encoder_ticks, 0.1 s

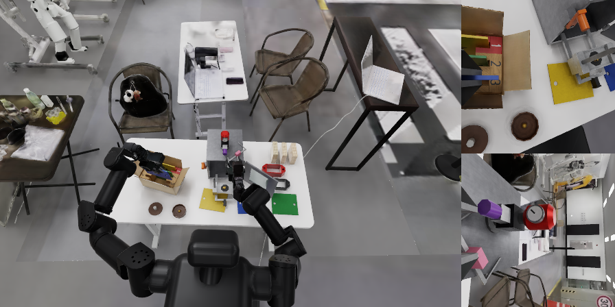R joints -30 -20 35 -111 -45 37 -39, 594 -41 270, 95 20 -22, 20 -98 -1, 44. L joints -61 57 -47 -79 1 1 -92, 516 329 253, 5 -39 -92, -96 23 -15, 5. Camera -106 -48 1380, 56 2 -83, 6 -100 2
1710,1822,2451,783,1541,2472,1599,44,1350,2697,1513,1147,2060,2055,1003,5

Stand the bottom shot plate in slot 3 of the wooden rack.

1699,1841,2471,800,1561,2459,1599,45,1323,2661,1500,1230,2052,2020,972,0
